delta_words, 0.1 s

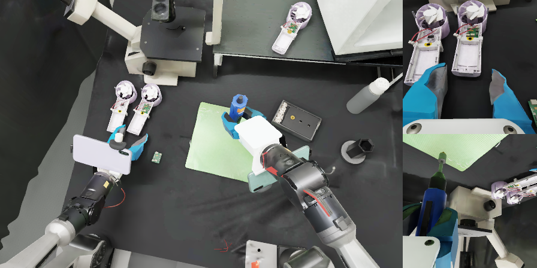R 86 681 289, -32 70 64, -88 2 -47, 31. L -208 865 302, 25 52 82, 96 0 -29, 52. Camera 881, 0 94 33, 100 0 0

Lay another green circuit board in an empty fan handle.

R right 0 tipaway 0 close 31 L right 2 away 9 tipaway 1 open 1
